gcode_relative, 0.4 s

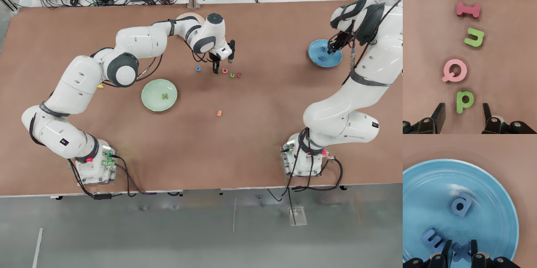R 556 -796 52, -1 1 -100, 22 -98 -1, 23. L 468 -115 41, -1 -11 -99, -99 14 0, 45. Camera -279 -1 1122, 31 -1 -95, -3 -100 0

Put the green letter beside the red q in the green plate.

T1 G91 G1 X1.5 Y-1.5 Z-8.7 A0.0 B0.0 C0.0 S0.1
T2 G91 G1 X-0.4 Y-0.5 Z-8.6 A0.0 B0.0 C0.0 S44.9
